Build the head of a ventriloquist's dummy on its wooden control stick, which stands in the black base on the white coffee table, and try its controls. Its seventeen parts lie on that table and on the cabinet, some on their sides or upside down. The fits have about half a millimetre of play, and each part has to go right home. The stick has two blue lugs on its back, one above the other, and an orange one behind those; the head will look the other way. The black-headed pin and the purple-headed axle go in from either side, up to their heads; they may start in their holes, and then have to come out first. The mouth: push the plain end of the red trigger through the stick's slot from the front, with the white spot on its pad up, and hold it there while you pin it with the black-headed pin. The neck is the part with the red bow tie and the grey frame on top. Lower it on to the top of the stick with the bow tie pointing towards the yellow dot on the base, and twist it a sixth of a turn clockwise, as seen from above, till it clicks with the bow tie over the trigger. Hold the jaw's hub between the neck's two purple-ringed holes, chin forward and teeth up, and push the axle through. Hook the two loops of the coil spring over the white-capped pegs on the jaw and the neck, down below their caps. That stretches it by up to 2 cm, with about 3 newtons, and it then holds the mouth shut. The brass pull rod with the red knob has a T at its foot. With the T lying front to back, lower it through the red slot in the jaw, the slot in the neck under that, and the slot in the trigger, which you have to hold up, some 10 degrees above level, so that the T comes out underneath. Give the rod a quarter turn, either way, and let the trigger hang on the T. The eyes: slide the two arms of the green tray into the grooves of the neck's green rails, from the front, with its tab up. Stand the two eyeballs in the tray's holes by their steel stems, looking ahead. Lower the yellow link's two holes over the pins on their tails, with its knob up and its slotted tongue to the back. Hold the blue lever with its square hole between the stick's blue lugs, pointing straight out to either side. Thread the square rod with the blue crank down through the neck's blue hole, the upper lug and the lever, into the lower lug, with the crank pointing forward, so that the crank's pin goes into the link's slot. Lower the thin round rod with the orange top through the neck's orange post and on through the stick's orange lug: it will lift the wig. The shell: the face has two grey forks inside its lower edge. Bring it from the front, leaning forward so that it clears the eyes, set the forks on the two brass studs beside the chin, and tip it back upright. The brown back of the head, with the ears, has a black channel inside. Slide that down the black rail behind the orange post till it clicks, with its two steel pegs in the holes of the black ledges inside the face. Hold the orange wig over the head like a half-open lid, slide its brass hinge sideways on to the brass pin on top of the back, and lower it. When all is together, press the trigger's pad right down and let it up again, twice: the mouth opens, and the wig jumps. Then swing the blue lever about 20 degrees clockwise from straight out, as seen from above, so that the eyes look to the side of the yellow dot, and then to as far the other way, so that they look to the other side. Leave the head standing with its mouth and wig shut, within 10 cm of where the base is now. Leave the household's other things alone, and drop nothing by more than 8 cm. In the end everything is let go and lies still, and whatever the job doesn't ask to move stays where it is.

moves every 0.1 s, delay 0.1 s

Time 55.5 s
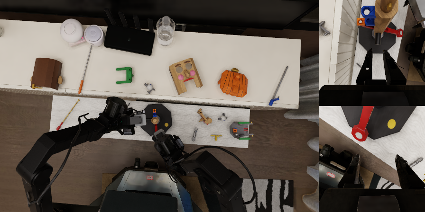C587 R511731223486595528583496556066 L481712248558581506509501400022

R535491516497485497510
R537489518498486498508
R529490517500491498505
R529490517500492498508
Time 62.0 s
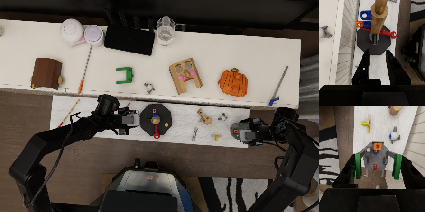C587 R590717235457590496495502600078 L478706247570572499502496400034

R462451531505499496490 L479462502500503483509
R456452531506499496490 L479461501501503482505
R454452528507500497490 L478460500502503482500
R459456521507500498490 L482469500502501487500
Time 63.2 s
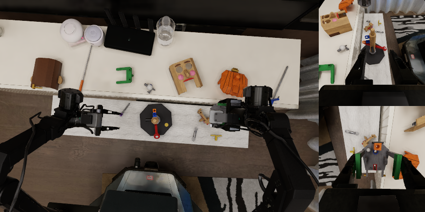C587 R554683254464593509505492600078 L466681247592539493492499400046

R471479505503504502490
R464476505503504503490
R473480504503502502490
R473483502503502502490
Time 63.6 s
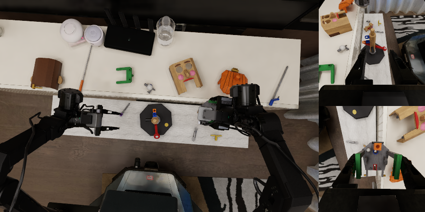C587 R545679256464592513512491599078 L466681247592539493492499400046

R468484501501504503490
R461482501502504504490
R472485501502502503490
R472487500502502503490
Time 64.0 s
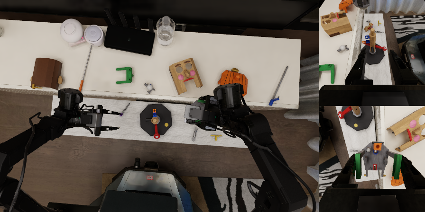C587 R532674256462591515518491598078 L466681247592539493492499400046

R468487500501504504490
R460486498501504505490
R471488499501502504490
R471489497501502504490
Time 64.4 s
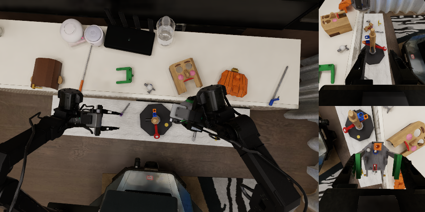C587 R522671256460590517525492597078 L466681247592539493492499400046

R468489495500504504490
R461487493500504504490
R471489495501502504490
R471491493500502504490
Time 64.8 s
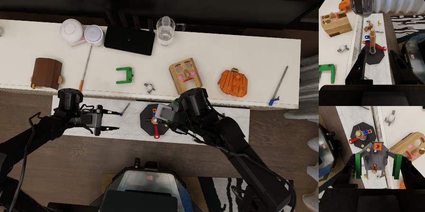C587 R509669254457588519531495595078 L466681247592539493492499400046

R472491492500504504490
R470490492500503504490
R474491492500502503490
R484493495
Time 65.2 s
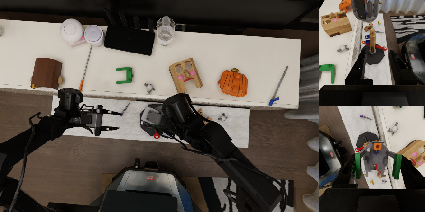C587 R499667251456587521538497593078 L466681247592539493492499400046

R487494496501500502490
R490493497501502502490
R490493497500502503490
R491493497
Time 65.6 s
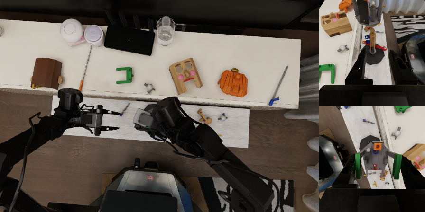C587 R495666249455587521539498592078 L466681247592539493492499400046

R492494498
R493494498501501502490
R494494498
R494494498
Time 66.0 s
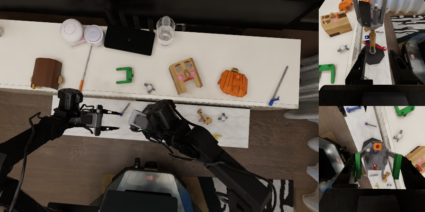C587 R492666249454586522540498592078 L466681247592539493492499400046

R497495499
R499496500
R501496501
R501495502
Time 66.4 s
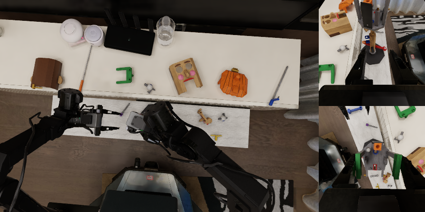C587 R490666248454586521540499592078 L466681247592539493492499400046

R501495502
R501495501
R501496501
R501496501
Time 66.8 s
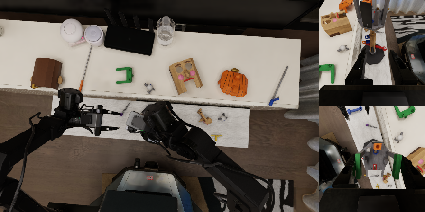C587 R490665248454586522540499592078 L466681247592539493492499400046

R501497501
R501498500
hold
hold
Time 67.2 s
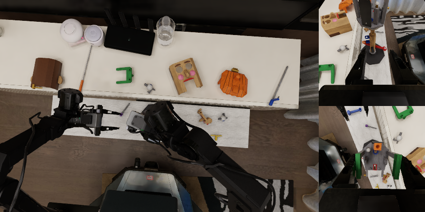C587 R491664248453585522540498592078 L466681247592539493492499400046

hold
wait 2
R501503501499501500490
R502506502
R503509502499502500490
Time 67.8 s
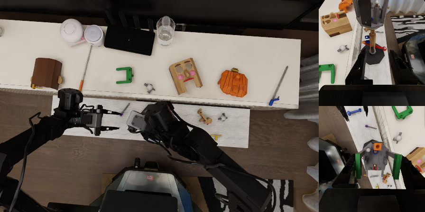C587 R491665248453585522541498591078 L466681247592539493492499400046

R503509503
R503508503499502500490
R502504503
R501502502
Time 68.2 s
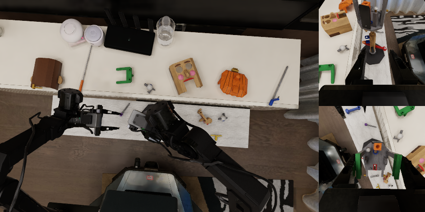C587 R492667249454586523542499591078 L466681247592539493492499400046

hold
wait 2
R499504501500500502490
R499507501501500502490
R500506501
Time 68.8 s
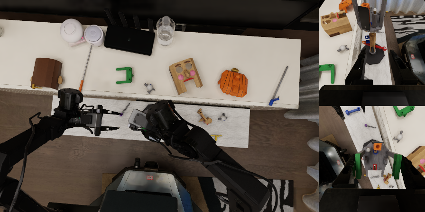C587 R491668249453585523543499590078 L466681247592539493492499400046

R501502501
hold
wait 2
R500502500
R500505500
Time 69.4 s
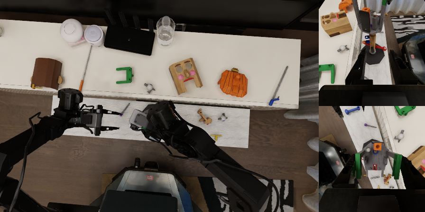C587 R491670249453585523543499590078 L466681247592539493492499400046

R500505500
R500507500
R500508500
R499508500
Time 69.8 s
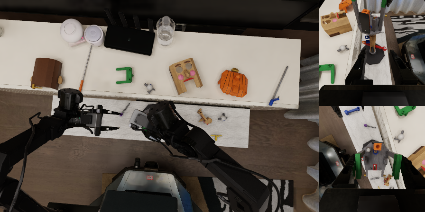C587 R491671249452585523543499590078 L466681247592539493492499400046

R499509500500499500490
R499509500
R499509500
R499509500
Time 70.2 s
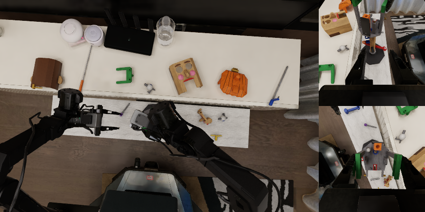C587 R491674249452585523542499591078 L466681247592539493492499400046

R499509500
R500508500
R499508500
R499509500
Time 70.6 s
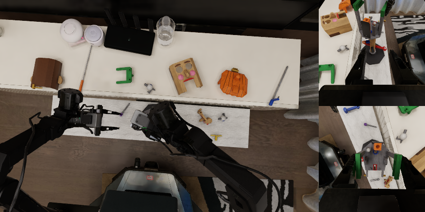C587 R491676249452585523542499591078 L466681247592539493492499400046

R499508500
R500506501
R500506501
R500506501
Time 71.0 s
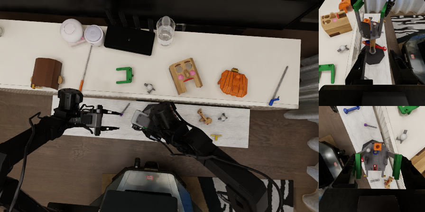C587 R491676249451584523542499591078 L466681247592539493492499400046

R500506501
R500506501
R500505501
R500505500
R500505500
R500503501500505499490
R499500501500510500490
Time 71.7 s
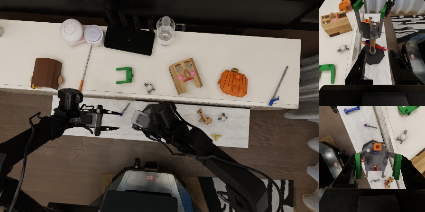C587 R491676249451584524543500590078 L466681247592539493492499400046

R500499502501515500490
R500498502501518501490
R500498502501519501490
R500499502500519500490
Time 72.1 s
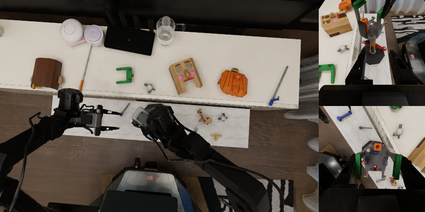C587 R492676250458584535565500576078 L466681247592539493492499400046

R500500501500518500490
R500501500500518500490
R500500500500519500490
R500500501500519500490
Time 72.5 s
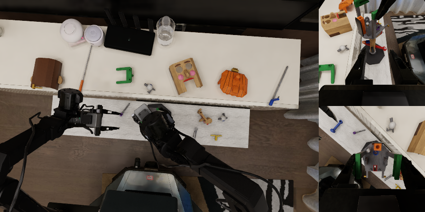C587 R493676251470584546583500555078 L466681247592539493492499400046

R500500500500518500490
R500501499499518499490
R500501499499518499490
R500501499499518499490
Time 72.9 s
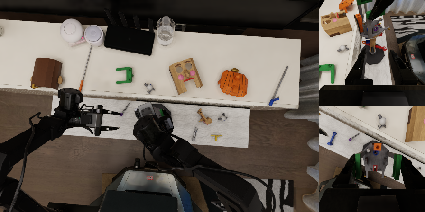C587 R494676252482584551594500533078 L466681247592539493492499400046

R500501498499518500490
R500501498499518500490
R499501498499515500490
R499501497499512499490
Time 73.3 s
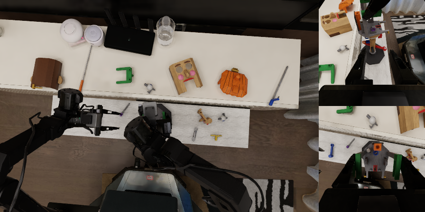C587 R495676253496584554600500507078 L466681247592539493492499400046

R499501498500507500490
R498501498
R498500499
R498500499
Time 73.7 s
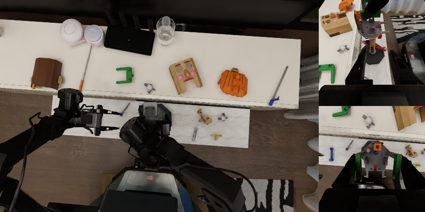C587 R495676252501584554600499499078 L466681247592539493492499400046

R498500499
hold
R499500500500501501514
R499500500500501501509
R500492497500500500507
R502484493
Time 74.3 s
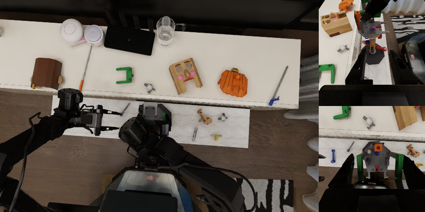C587 R495677253501584555600501497086 L466681247592539493492499400046

R502474488500499500500
R502469484501500501500
R512478494500507505500
R521490506498513508500
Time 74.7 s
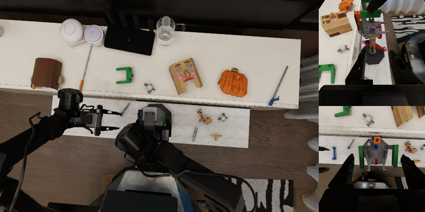C587 R495670248502584554600502494086 L466681247592539493492499400046

R528498513497516509500
R530501512497517508500
R529500510498517508495
R528499510498517509495
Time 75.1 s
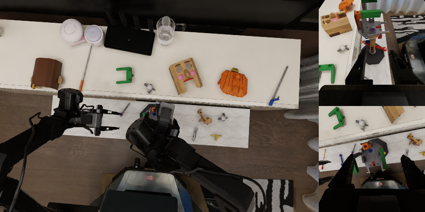C587 R504671252503586550594515469085 L466681247592539493492499400046

R528499509498517509494
R528499509498517508500
R528499508498517508500
R527500507498517508500
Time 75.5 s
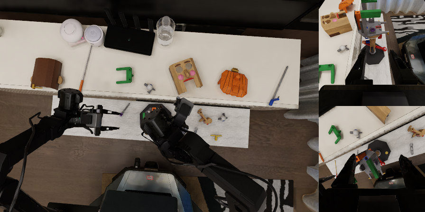C587 R512672255503588547581525447079 L466681247592539493492499400046

R527500506498517508500
R527501505498517508500
R527501504498517508494
R527501503498518508494
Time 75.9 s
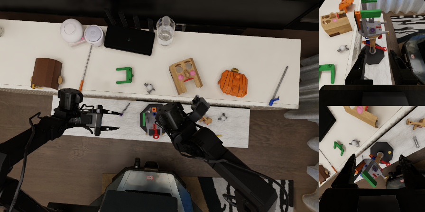C587 R519674257504590544564531430078 L466681247592539493492499400046

R526501502498518508494
R525501501498517507500
R525502501498517507500
R525503500497517507500
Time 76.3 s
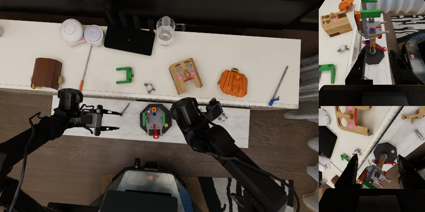C587 R527676257504592540540535416072 L466681247592539493492499400046

R525504499497517507495
R524505498497518507495
R523506497497518506494
R523507497497517506500
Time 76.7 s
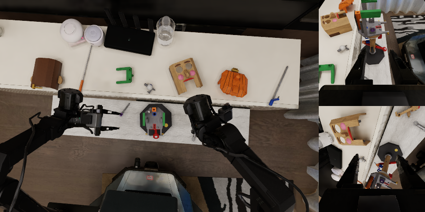C587 R536679257504594535510534407066 L466681247592539493492499400046

R521508496496517506495
R522509495496518506500
R520511494495517505494
R520514492494517505500
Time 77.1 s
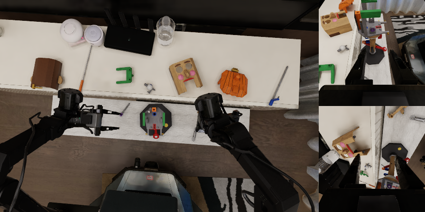C587 R543684256503596529483529406060 L466681247592539493492499400046

R519516492494517505494
R519518491493517504500
R518520491493517504495
R517523491493518504500
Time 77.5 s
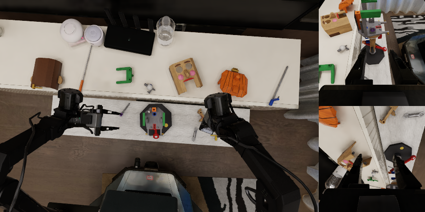C587 R549690254501598521457520412054 L466681247592539493492499400046

R517527490493518504500
R517530489493517504500
R516534490493516504500
R515537490493515503500
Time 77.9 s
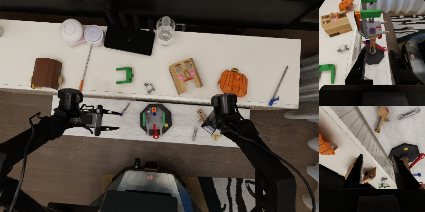C587 R553700251499599515437511423052 L466681247592539493492499400046

R511531492495511502500
R509532491495507502500
R507532492496506502500
R507532492496506501500
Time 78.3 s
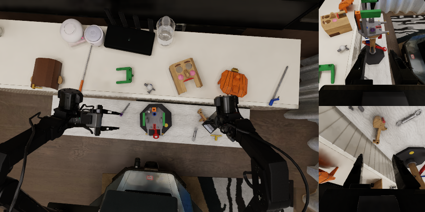C587 R557712249497599510426505433052 L466681247592539493492499400046

R506528492497504500500
R504517494
R502513495498501501500
R501511496
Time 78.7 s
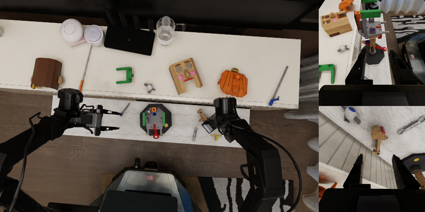C587 R558721248497600507422503437052 L466681247592539493492499400046

R502511496
R502510495
R501509496
R501507497
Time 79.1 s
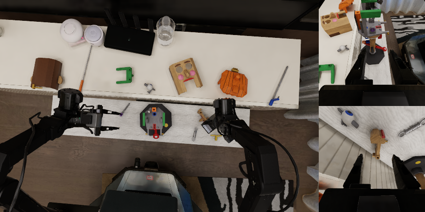C587 R559726247497600507422502438052 L466681247592539493492499400046

R501507497
R501507497
R501505497
R501502497
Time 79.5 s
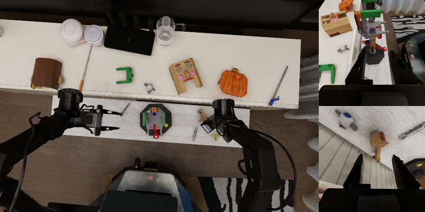C587 R559728247497600507422502438052 L466681247592539493492499400046

R501499498
R501498499
R501498499
R501498499
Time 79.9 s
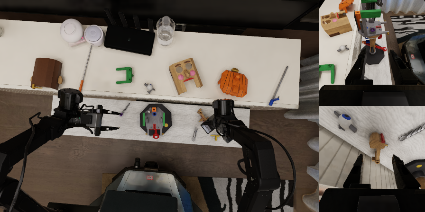C587 R559729246496600507422501438052 L466681247592539493492499400046

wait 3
R501508498499501500500
R501515496498502500500
R501516495497502499500
R500516496
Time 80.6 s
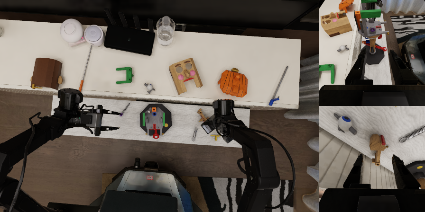C587 R559731246497600506421501438052 L466681247592539493492499400046

R500514499
R500513501
R500508502
R500507502
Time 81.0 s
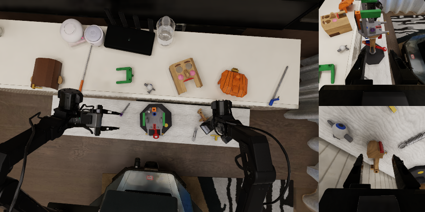C587 R559736244497600503421499439052 L466681247592539493492499400046

R500508502
R500509502
R500510501
R500507501
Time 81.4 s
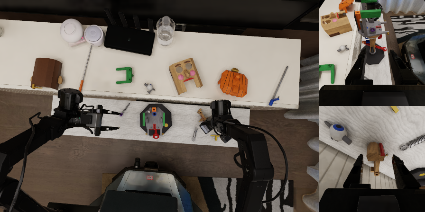C587 R559738245497600503421499439052 L466681247592539493492499400046

R501504501501500500460
R501502501501500500460
R501501501501500500461
R500501501500500500465
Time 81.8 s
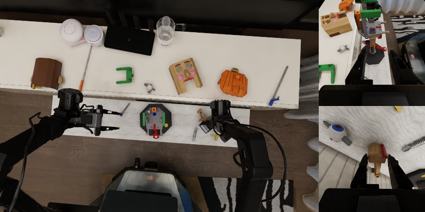C587 R559739245497600505421500439036 L466681247592539493492499400046

R500501501500500500465
R501501500500500499465
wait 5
R499493499 L500509501498498503500
R498484499 L501519501496496506500
R498477501 L501531502494493510500
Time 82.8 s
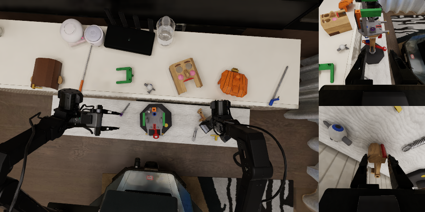C587 R559738245497600503421500439036 L465683248591542495495498400046

R498474504 L501538503493492512500
R498479504 L501528501495495508500
R498487503 L500528501495494508496
R499493503 L498534503495491510500
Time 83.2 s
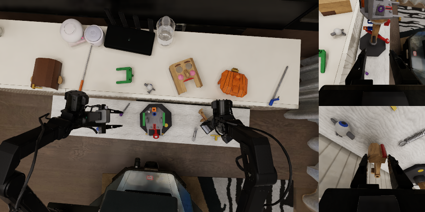C587 R559732245497600504421501439036 L465695249584554500507490401045

R499495501 L500526501496494507500
R499496501 L498529499495493508500
R499496501 L496533502495489511500
R499496501 L498523501497493507500
